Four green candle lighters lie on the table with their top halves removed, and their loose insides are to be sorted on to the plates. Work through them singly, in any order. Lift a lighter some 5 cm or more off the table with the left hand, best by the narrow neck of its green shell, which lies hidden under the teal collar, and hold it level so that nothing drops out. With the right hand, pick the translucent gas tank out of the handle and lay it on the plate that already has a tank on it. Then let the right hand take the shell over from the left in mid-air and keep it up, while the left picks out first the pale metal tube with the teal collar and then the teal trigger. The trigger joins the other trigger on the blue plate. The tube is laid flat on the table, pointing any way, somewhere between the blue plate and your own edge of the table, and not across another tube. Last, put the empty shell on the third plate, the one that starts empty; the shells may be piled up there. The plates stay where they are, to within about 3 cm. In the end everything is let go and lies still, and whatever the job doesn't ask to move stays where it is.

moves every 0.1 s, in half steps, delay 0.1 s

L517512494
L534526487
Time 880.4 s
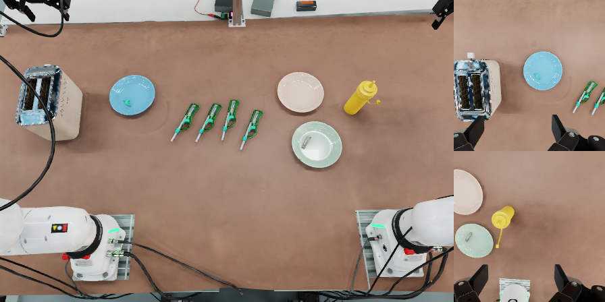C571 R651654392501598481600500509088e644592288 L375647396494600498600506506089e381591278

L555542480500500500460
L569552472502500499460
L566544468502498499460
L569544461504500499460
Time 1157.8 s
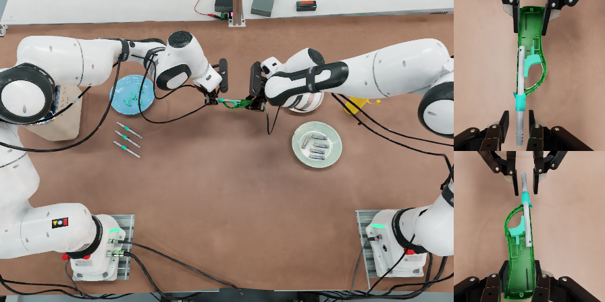C571 R516744384447585504507500600038e614617319 L483743387523597500502500400030e383625324

L486492495500498506500
L489492497500498506500
L493494498
L498496499
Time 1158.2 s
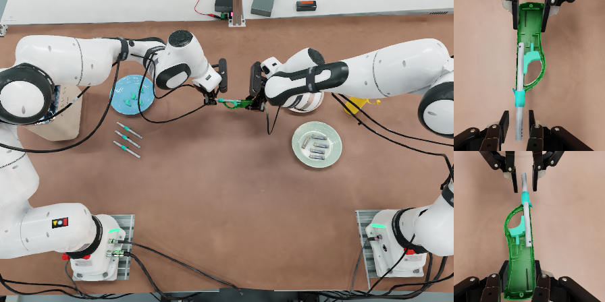C571 R516744384447585504507500600038e614617319 L482742387521598500503499400030e383624324

hold
L504502499
L504504499
L504504499
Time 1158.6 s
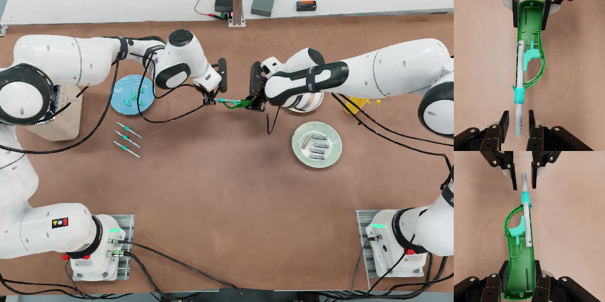C571 R516744384447585504507500600038e614617319 L481741387519598500503500400030e383623323

L504502501
L504502501
L504502501
L504502501
L505502503
L503502503
L503502503
L501502504
L501502504
L501502504
L501502504
L501502504
L503502503
L503500503
L505500503
L504502501
L504502501
hold
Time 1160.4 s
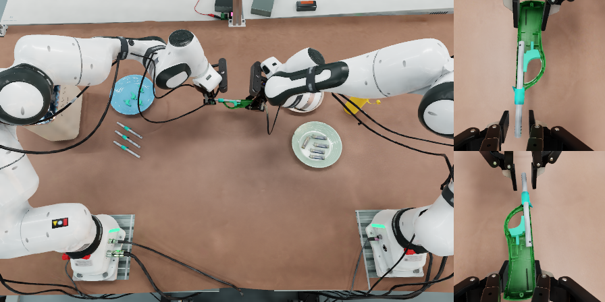C571 R516744384447585504507500600038e614617319 L482741387519598500504500400030e384623323

hold
hold
hold
hold
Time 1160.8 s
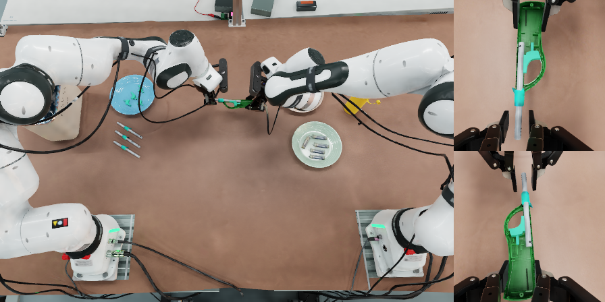C571 R516744384447585504507500600038e614617319 L482742387520598500504499400030e384624323

hold
L498500501502500499479
L498500499502500499479
L498500499502500499479
L498500499500502500493
